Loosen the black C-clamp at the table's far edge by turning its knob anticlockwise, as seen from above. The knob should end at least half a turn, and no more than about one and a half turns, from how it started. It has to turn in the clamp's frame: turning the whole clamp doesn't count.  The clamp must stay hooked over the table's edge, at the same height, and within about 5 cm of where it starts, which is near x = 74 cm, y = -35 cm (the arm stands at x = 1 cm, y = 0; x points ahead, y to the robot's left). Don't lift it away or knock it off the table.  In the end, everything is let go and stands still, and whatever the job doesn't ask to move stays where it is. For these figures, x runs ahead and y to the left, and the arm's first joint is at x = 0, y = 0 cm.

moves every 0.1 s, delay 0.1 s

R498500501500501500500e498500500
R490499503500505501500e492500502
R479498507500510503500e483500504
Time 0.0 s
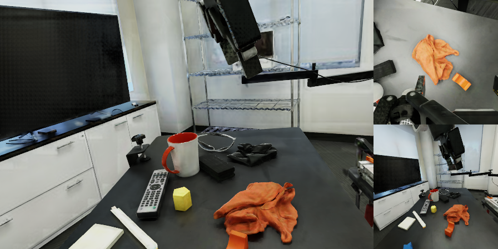C517 R523512340532594516508514401088e618420333

R464498512500517505500e471501506
R449499519500525506500e459503510
R437501527500531507500e447506513
R426504534500537508500e437510517
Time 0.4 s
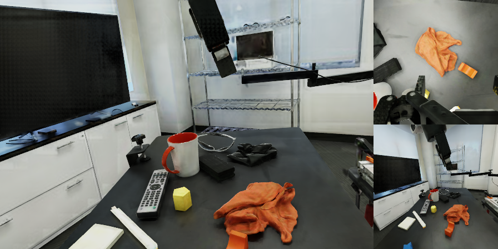C517 R515511344529595513493515401088e612421335

R418508543500542508500e429515521
R413512553500547508500e424522525
R410517563501550508500e421529530
R410522574502553508500e420536535
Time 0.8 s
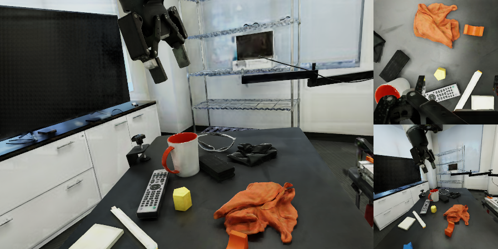C517 R491513361522598502447514416088e593425342

R413528583502555508500e421544538
R419533591503556507500e424552541
R426538596504557507500e429559542
R433542599505556507500e435565544
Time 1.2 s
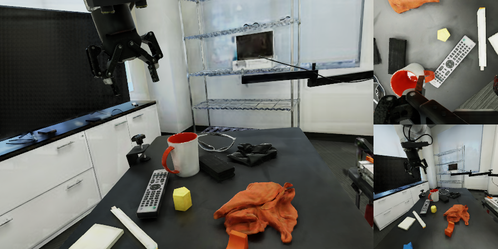C517 R471522388514599497410511458088e575436352

R442545599505555507500e442569544
R451546597505552506500e449573543
R459546593506549506500e457575541
R466545586506546506500e464574538
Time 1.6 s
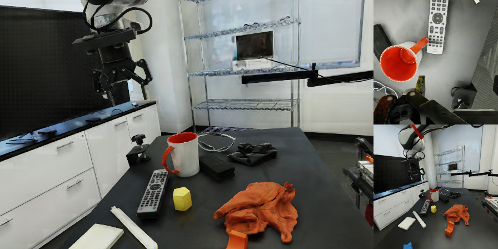C517 R459536418507600498401507510088e561453364

R472544577506542506500e471572534
R478540567506537506500e478567529
R483535557505532506500e484561525
R486529546505527506500e489552520
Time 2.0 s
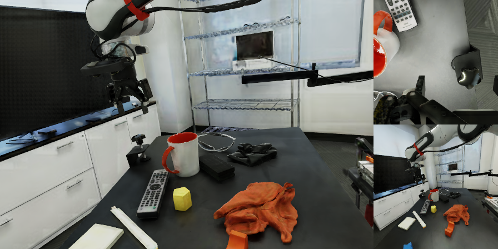C517 R455547438503600502410502544088e555468372

R488522534504521505500e492543515
R490514522502514504500e494532510
R490506511501509503500e496522506
R492502505500505503500
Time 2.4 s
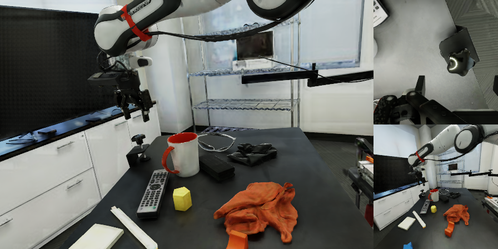C517 R454554449500600506421497561088e552479377

R494500501500503502500
R496499499
R497500499
R497500499
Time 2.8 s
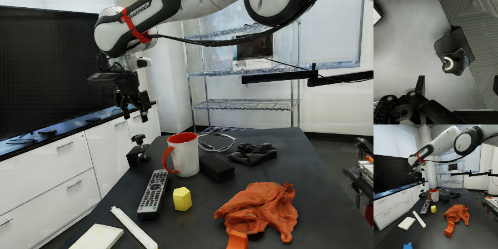C517 R453554450500600507422495562088e552480377

R498501499
R498501499
hold
hold
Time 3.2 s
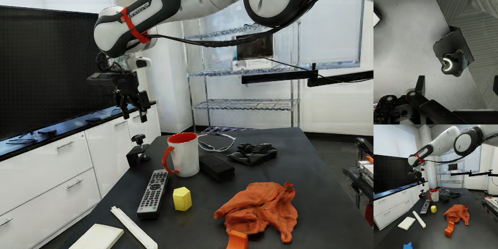C517 R452554450499600507422495563088e552481378

hold
hold
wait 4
R499514500
R498526501
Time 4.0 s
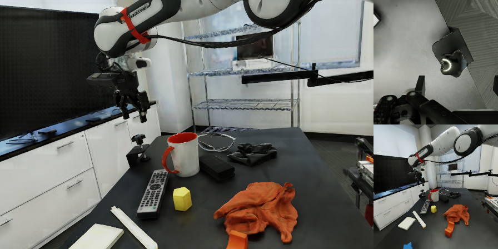C517 R452555450499600506423495563088e552482378

R497533502
R496527504
R494523505501500502489e499510502
R493518505501500503489e499507501
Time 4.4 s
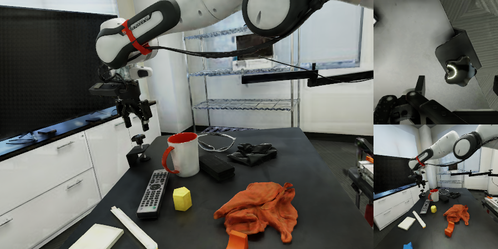C517 R452564450500600505422497563085e551486378

R493515504501500503492
R494514504
R495512504
R495511504e500504501
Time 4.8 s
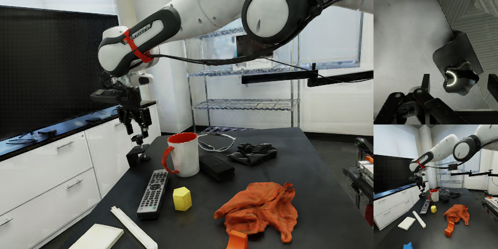C517 R452568450499600505423496563077e551489379

R495510504e500504500
R495510504e500503500
R495509504502499502500e500502500
R495507504502499502500e500500500
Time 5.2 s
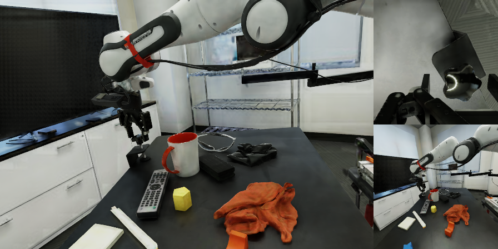C517 R451571450499600505423496563077e551491379

R496504503
R497502502
R498500502
R498500502
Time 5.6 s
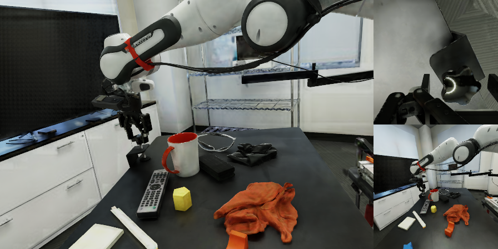C517 R451572451498600506423495563077e551492379

R498500502
hold
hold
R502501501
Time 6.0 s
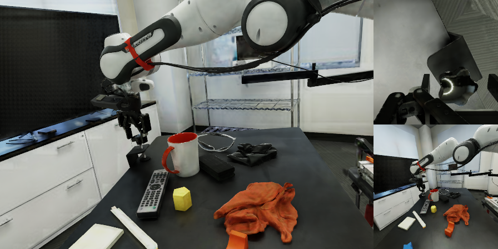C517 R450572451497600506423494563077e551492379

R502501501
R502501500
R502500500
hold
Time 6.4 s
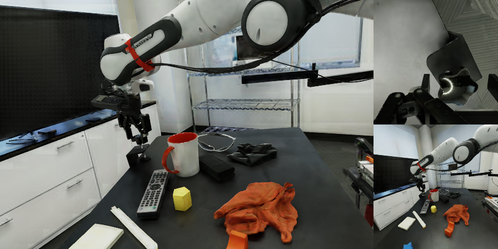C517 R450572451497600507422493563077e551492379

hold
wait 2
R501499499500500500460
R501499499500500500460
R501498499500500500460
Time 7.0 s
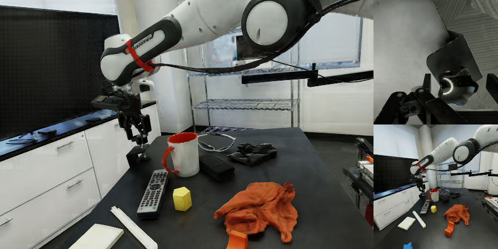C517 R450572451497600507422493563063e551491379

R501498499500500500460
R500497499500500500460
R500498500500500500460
R499498500500500500460
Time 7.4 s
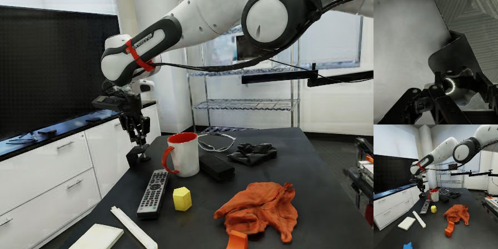C517 R451573451497600507422494563049e551491379

R499498500500500500460
R499498500
R499498500
R499498500
R499498500
R499498499501477498490
R499498499501453497490
R499498499502435496490
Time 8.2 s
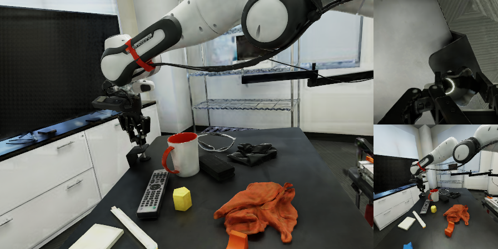C517 R450572451498600507416494554049e551490379

R499498499501426495490
R499498499502422495490
R499498499502420495490
R499498499502419496490
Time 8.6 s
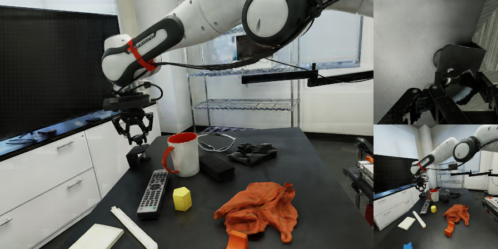C517 R451572451498600506403500475049e552490380

R499498499502419496490
R499498500502418496490
R499498500503418496490
R499498500503418496490
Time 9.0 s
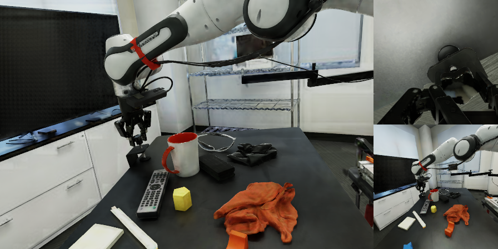C517 R451572451498600505451504413048e553489382

R499498500503418496490
R498499500503418496490
R498499500504420496490
R498499500503441497490
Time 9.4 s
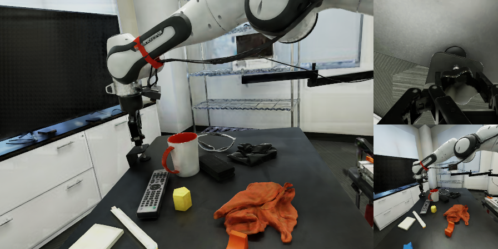C517 R451572451498600506530506405049e554489384

R498499500502441497490
R497500500502436497490
R497500500502427496490
R497500500501423496490
